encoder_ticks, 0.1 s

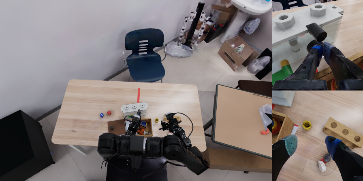R joints -29 52 -3 115 42 -1 -30, 255 -187 166, 65 28 -70, 39 -92 0, 44. L joints -1 -10 47 71 -19 22 -15, 313 0 106, 91 -31 -26, -32 -95 0, 0. Camera -176 15 1324, 50 2 -86, 4 -100 1
1720,2639,2019,3360,2521,2036,1711,44,2038,1930,2579,2853,1828,2296,1876,0

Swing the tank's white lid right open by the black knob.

1720,2639,2019,3360,2521,2036,1711,45,2032,1902,2580,2946,1837,2321,1949,0
